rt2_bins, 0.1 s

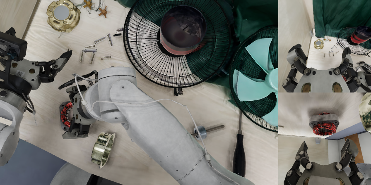R 255 197 73, -24 49 -84, -91 -41 2, 115. L 388 280 205, 95 -1 -31, -1 -100 0, 120. Camera 236 4 926, 15 5 -99, 32 -95 0

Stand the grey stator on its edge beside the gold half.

0 128 128 128 128 129 128 9 128 128 128 128 128 128 0
